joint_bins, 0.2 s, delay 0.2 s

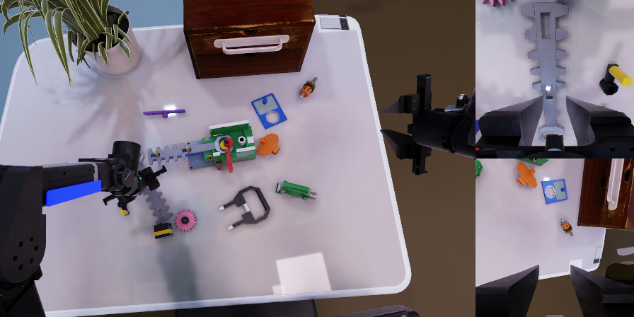R joints -24 85 60 -27 -23 70, 382 -354 292, 58 15 -80, 81 2 58, 39. L joints -11 134 71 -11 -4 -31, 395 219 33, 17 9 -98, -35 94 2, 32. Camera 206 -40 759, 30 -3 -95, -16 -99 -2

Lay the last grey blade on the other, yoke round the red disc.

128 128 128 128 128 128 106 128 128 128 130 128 129 90
